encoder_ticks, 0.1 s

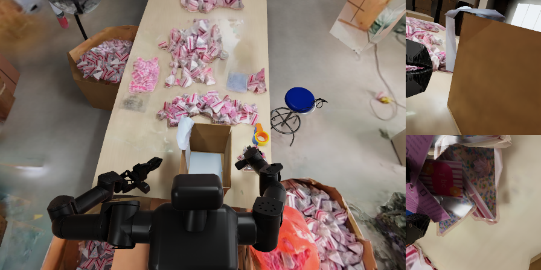R joints -49 -23 94 -31 33 6 17, 565 -360 51, 52 -15 -84, 73 59 34, 30. L joints -8 69 -52 -95 -27 -18 19, 413 212 256, 67 -66 -33, -44 0 -90, 0. Camera -96 -17 1546, 46 -1 -89, 1 -100 1
1492,1781,3116,1699,2425,2118,2244,30,1958,2828,1460,967,1735,1848,2260,0

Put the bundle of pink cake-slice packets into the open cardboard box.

1491,1783,3116,1704,2424,2113,2244,0,1958,2828,1460,967,1735,1848,2260,0
